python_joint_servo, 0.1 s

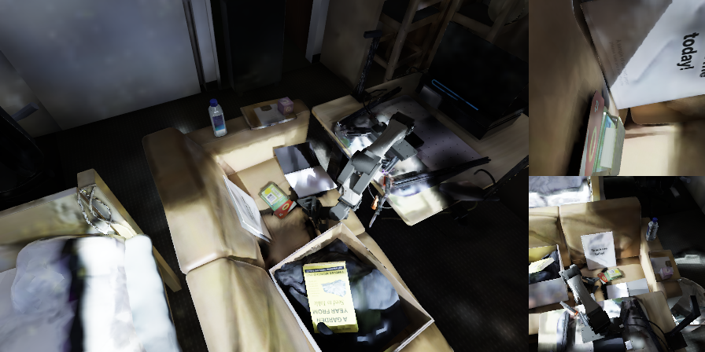R joints 18 180 70 72 52 -59, 387 -38 -241, 70 -60 -38, 30 -23 92, 74. Camera 853 442 877, -29 -51 -81, -87 49 0
arm.servo_j([0.320, 3.150, 1.215, 1.260, 0.910, -1.029])
arm.gripper.move(0.074)

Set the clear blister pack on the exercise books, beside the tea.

arm.servo_j([0.333, 3.185, 1.245, 1.306, 0.936, -1.048])
